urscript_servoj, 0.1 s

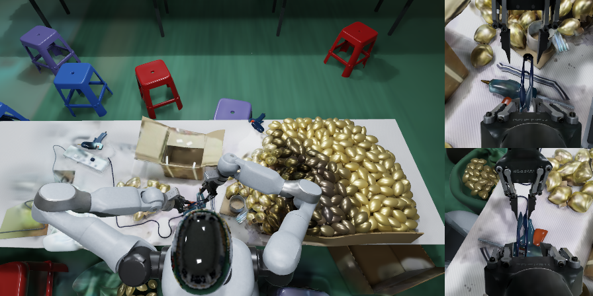R joints -4 61 -46 100 11 -38 -70, 353 62 182, -19 46 -87, 92 39 1, 47. L joints 126 30 -52 -129 -78 21 -2, 322 123 154, 20 -45 -87, -91 -41 0, 22. Camera -98 -47 1413, 52 0 -85, -1 -100 -1
servoj([-0.0692, 1.0614, -0.8102, 1.7532, 0.1891, -0.6650, -1.2188]) # right
rq_move(137) # right
servoj([2.2050, 0.5299, -0.9136, -2.2602, -1.3666, 0.3703, -0.0310]) # left
rq_move(199) # left

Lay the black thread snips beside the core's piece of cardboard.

servoj([-0.1190, 1.0819, -0.8293, 1.7519, 0.1732, -0.6837, -1.1665]) # right
rq_move(139) # right
rq_move(237) # left
